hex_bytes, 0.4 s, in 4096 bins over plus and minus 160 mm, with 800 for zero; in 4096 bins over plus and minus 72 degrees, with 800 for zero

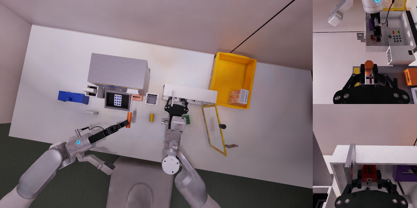R 83 652 62, 15 21 97, 99 -2 -15, 27. L -112 606 -41, 90 -1 44, 1 100 1, 15. Camera 812, 0 100 5, 100 0 0

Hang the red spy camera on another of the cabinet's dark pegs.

7FE7F47FD80080080072D800800800800800800FFF
